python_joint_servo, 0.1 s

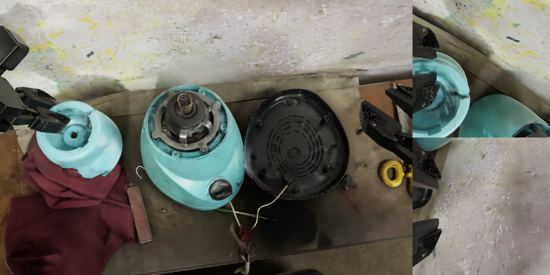R joints 41 -22 -34 -149 -38 40 15, 384 -307 218, 90 27 -35, 27 -96 -4, 44. L joints -81 61 -86 -93 46 45 -45, 519 265 129, 18 -42 -89, -89 -46 4, 20. Camera 163 42 806, 34 -7 -94, -21 -98 0
right.servo_j([0.707, -0.376, -0.602, -2.602, -0.668, 0.694, 0.258])
right.gripper.move(0.044)
left.servo_j([-1.409, 1.059, -1.505, -1.621, 0.797, 0.785, -0.778])
left.gripper.move(0.020)

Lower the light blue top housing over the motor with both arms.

right.servo_j([0.444, -0.453, -0.713, -2.717, -1.058, 1.159, 0.003])
right.gripper.move(0.043)
left.servo_j([-1.450, 1.085, -1.372, -1.748, 0.930, 1.034, -0.665])
left.gripper.move(0.000)
